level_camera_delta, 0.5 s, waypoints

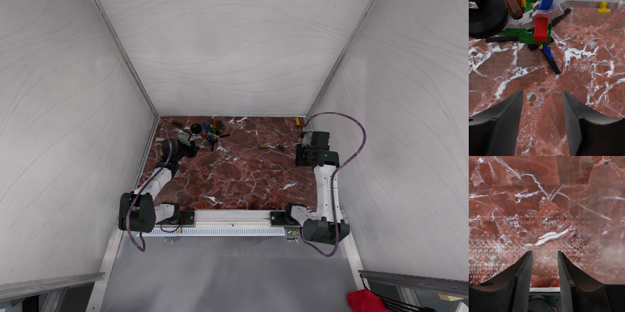R 334 735 411, 0 82 57, 100 -1 0, 25. L -212 793 536, 46 31 83, 88 -3 -47, 38. Camera 964, 1 86 51, 100 -1 0

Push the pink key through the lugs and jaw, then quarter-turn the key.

R500500500500500500501 L516547427483489507501
